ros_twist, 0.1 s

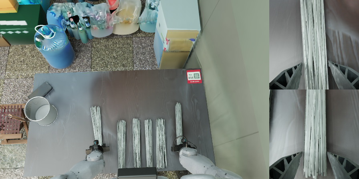R 236 -290 20, 38 -2 -93, -6 -100 0, 43. L 258 227 20, 50 7 -86, 12 -99 -1, 45. Camera 65 9 1571, 34 -1 -94, -4 -100 0

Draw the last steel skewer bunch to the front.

right_twist: {linear: {x: -0.049, y: 0.024, z: 0.000}, angular: {x: 0.00, y: 0.00, z: 0.00}}
right_gripper: {position: 0.000}
left_twist: {linear: {x: -0.046, y: -0.032, z: 0.000}, angular: {x: -0.03, y: 0.00, z: -0.06}}
left_gripper: {position: 0.000}
